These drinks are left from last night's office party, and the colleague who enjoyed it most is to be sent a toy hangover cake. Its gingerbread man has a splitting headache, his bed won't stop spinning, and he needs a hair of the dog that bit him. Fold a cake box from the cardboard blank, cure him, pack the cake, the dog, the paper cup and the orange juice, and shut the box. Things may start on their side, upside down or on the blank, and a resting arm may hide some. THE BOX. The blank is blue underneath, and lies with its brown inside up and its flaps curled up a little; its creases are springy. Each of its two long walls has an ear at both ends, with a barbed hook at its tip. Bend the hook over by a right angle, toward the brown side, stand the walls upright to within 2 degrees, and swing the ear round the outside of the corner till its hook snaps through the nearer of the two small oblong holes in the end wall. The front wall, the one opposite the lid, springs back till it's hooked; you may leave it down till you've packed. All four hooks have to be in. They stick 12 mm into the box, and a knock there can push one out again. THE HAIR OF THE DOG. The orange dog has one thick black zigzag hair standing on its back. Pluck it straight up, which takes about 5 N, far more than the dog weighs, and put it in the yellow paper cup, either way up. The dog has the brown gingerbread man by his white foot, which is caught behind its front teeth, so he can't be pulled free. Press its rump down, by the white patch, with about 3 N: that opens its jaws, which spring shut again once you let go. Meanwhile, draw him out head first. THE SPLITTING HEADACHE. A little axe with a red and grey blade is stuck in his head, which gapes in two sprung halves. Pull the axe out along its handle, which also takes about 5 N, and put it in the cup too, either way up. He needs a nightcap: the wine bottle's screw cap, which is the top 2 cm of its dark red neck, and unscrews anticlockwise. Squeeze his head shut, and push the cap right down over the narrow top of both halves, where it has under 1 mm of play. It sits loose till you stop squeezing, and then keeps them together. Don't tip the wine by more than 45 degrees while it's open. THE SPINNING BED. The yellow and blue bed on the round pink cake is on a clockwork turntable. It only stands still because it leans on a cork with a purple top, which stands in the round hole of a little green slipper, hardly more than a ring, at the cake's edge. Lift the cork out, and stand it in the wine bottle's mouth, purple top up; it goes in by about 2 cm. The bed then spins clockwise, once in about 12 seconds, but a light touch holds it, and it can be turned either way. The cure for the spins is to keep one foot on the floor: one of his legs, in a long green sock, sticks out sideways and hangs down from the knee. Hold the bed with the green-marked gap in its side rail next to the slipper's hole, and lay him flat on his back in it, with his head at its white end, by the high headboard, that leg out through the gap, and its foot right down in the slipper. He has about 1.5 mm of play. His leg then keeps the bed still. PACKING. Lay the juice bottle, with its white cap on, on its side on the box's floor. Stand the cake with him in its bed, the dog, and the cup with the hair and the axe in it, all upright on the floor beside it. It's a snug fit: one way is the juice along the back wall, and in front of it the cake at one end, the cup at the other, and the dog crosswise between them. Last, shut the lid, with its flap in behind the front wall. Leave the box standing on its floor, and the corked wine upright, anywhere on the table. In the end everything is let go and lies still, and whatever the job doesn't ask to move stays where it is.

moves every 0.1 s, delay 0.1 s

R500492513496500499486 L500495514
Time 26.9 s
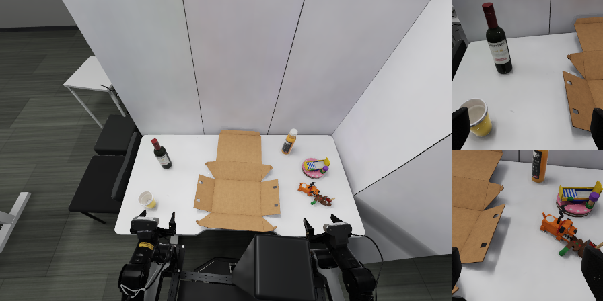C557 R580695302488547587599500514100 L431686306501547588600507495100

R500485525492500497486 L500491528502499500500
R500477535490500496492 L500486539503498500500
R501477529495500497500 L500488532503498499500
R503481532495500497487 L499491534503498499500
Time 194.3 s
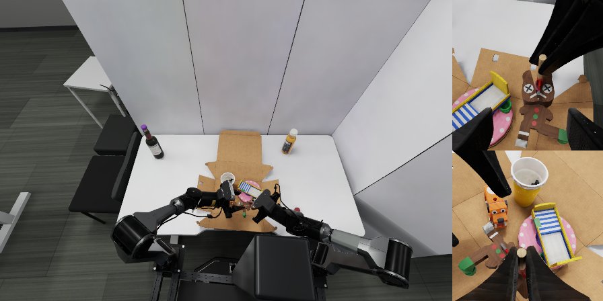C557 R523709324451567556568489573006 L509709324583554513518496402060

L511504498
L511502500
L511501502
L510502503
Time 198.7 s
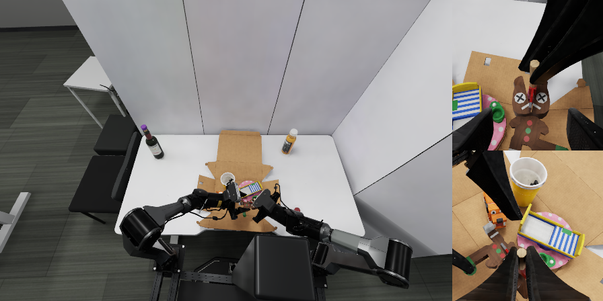C557 R523709325451567556568488573006 L515712323584554511516496401060

hold
hold
hold
hold
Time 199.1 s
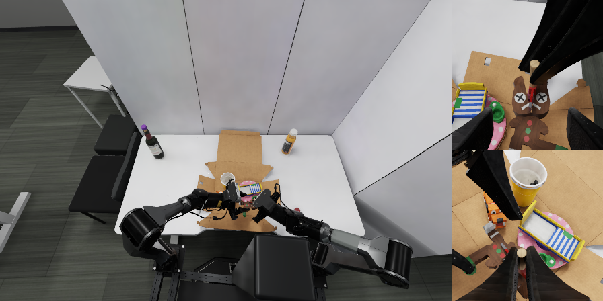C557 R523709325451567556568488573006 L515712323584554511516496401060

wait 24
L508506502500501500500
L514510502500502499500
L514510502
L513510502
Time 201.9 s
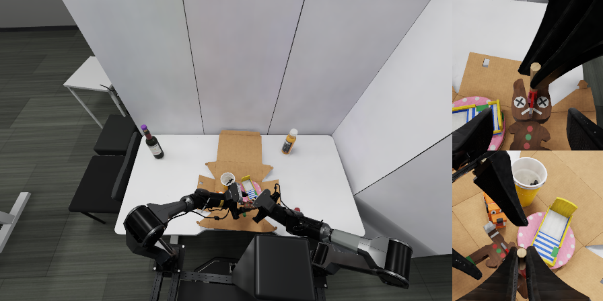C557 R523709325451567556568488573006 L517714324584554511515496401060

L512509501501502500500
L511509501
L508507501
L507507501
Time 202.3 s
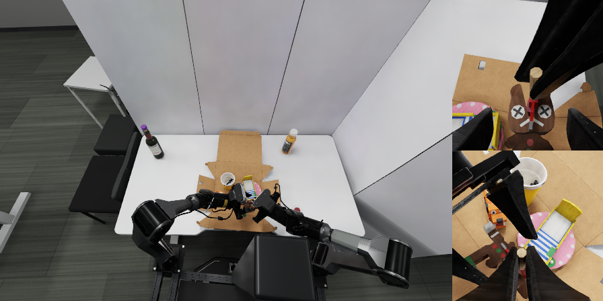C557 R523709325451567556568488573006 L521717324584553510513497401060

L507507501
L507507501
L506507501
L504505500
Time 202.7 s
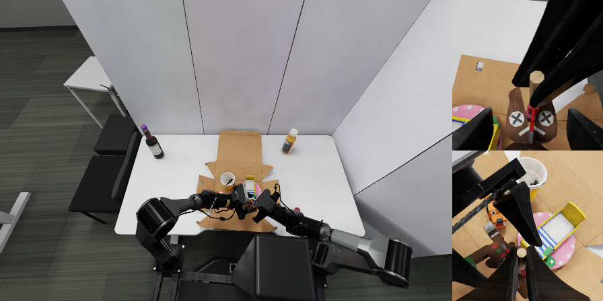C557 R523709325451567556568488573006 L523719324584553510513497401060

L502503500
L501502500500501500495
L500502500500501500495
L500502500500500500495
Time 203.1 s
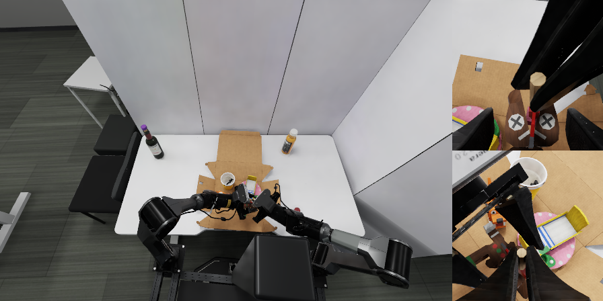C557 R523709325451567556568488573006 L524720325584553510513497401057

L500501500500500500495
L500501499499500500495
L500501499499501500495
L500501499499501500495
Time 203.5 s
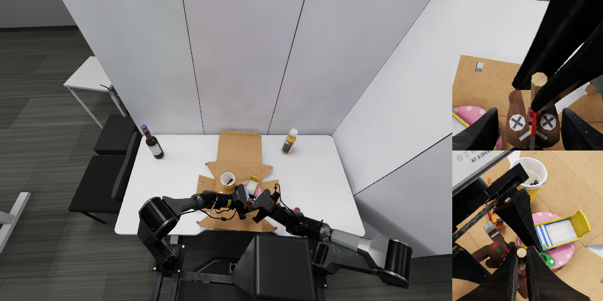C557 R523709325451567556568488573006 L524720325584553510513497401050

L500501499500501500495
L499502499499500500495
L499502499499500500495
L499502499499500500495
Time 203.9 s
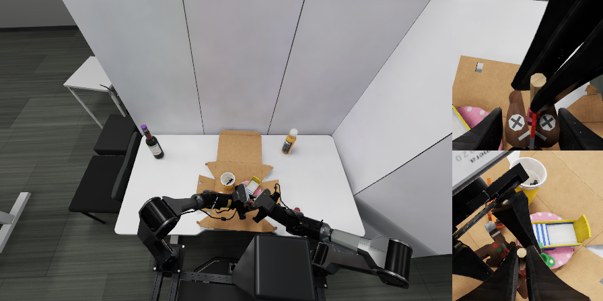C557 R523709325452567556568488573006 L524720325584553510513498401043

L499502499499500500495
L499502500499500500495
L499502500499500500495
L499502500499500500495
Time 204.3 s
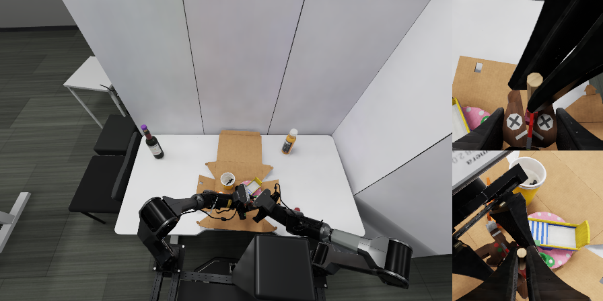C557 R523709325452567556568488573006 L525720324584553509513498401040

L499502500499500500509
L498502500
L499502500
L499502500
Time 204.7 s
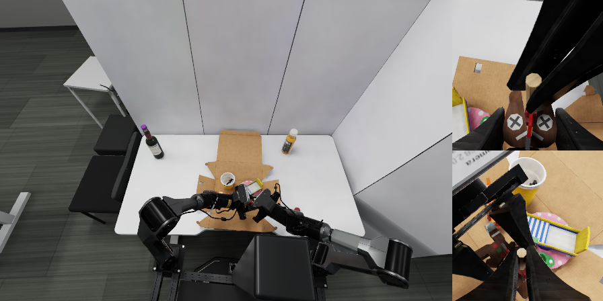C557 R523708325452567556568488573006 L525719324584553509513497401040

L499502499
L499502499
L499502499
L499502500
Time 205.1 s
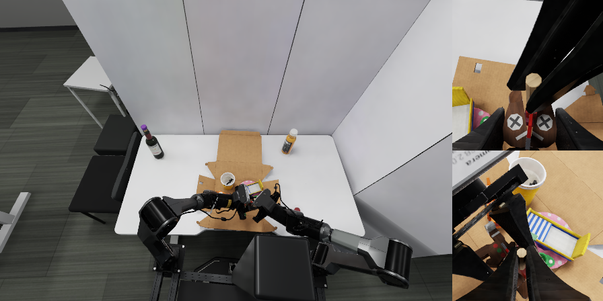C557 R523708325452567556568488573006 L525719324584553509513497401040

L499502500
L499502499
L499502499
hold
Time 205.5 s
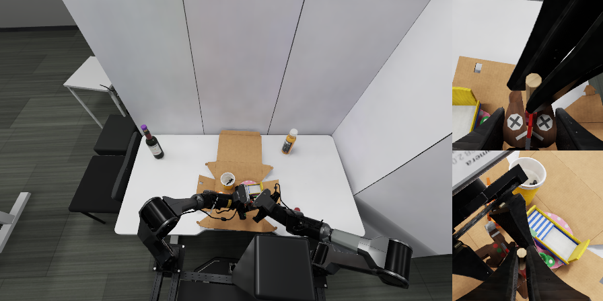C557 R523709325452567556568488573006 L525719324584553509513497401040

hold
L499502499
hold
hold
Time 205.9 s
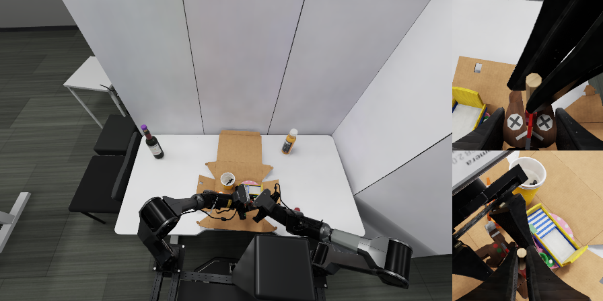C557 R523709325452567556568488573006 L525720324584553509513497401040

hold
hold
hold
R499493499 L500503499
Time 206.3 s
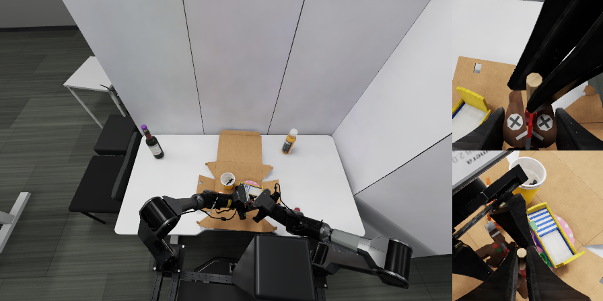C557 R523709325452567556568488572006 L525720324584553509512497401040

R499486500 L500506499
R498479500 L501508499
R497473501 L500510500
R497476500 L499511501
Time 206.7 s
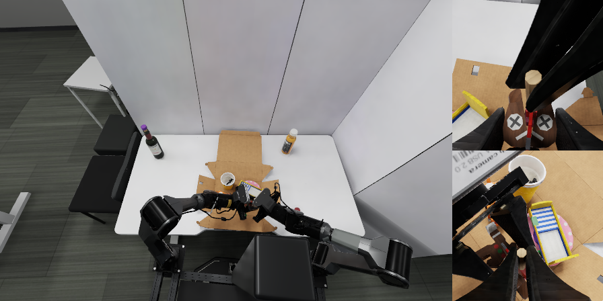C557 R523706325453568556567488573006 L525720324585552508512496401040

R500481500 L499507501
R501486499 L501503502
R501486499 L501502501
R501490499
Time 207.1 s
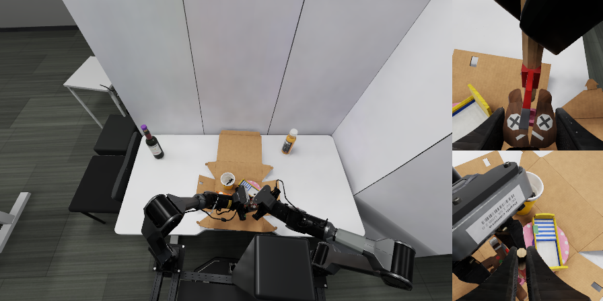C557 R522700325451567556567488573006 L525724324584554508512496401040

R501492498
R501491498
R501490498 L501498500
R501489499
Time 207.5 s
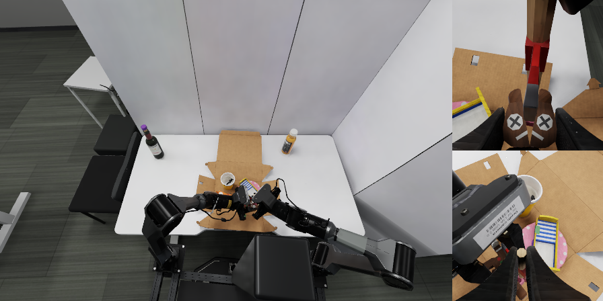C557 R522697325452567556567488573006 L525724325584554509513496401040

R501490499
R501492498
R501495498
R501497498
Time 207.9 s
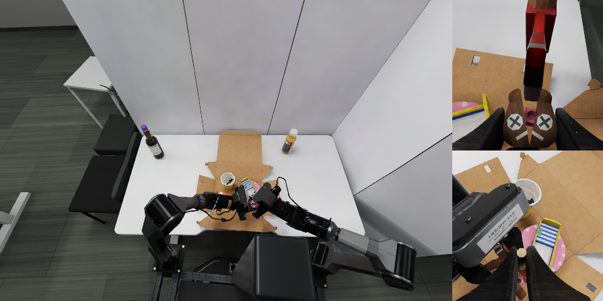C557 R521695325452567556567487573006 L525724325584553509513496401040

R501498499
R501498499
R501498499
R502498499
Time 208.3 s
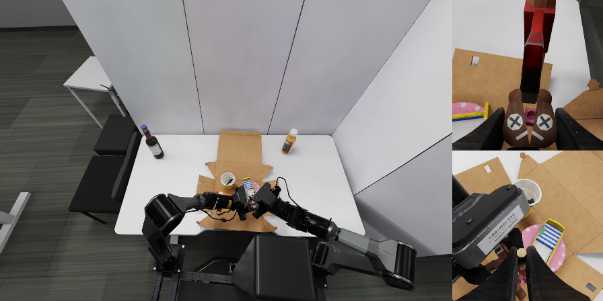C557 R521695325452567556567487573006 L525724325584553509513496401040

R502498499
R501498499
R501498499
R502498499
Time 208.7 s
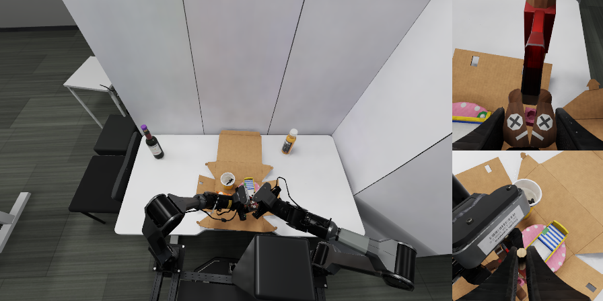C557 R521695325452567556567487573006 L525724325584553509513496401040

R502498499
R502498499
R501498499
R502498499
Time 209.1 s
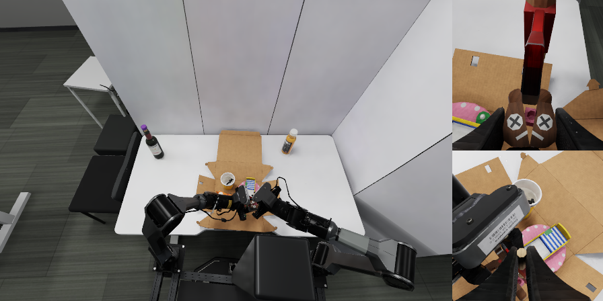C557 R521695325452567556567487573006 L525724325584553509513496401040

R502498499
R502498499
R502498499
R501498499
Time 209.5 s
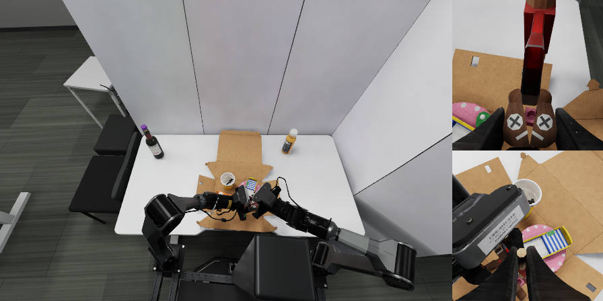C557 R521695325452567556567488573006 L525724325584553509513496401040

hold
hold
hold
hold
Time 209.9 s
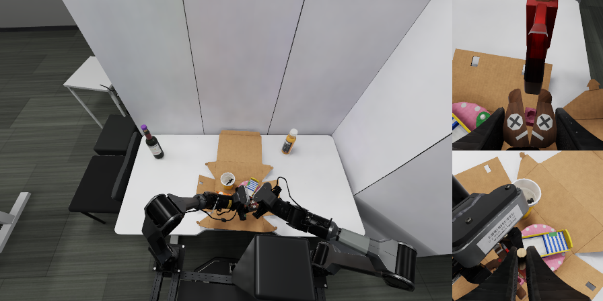C557 R522694325452567556568488573006 L525724325584553509513496401040

hold
hold
hold
hold
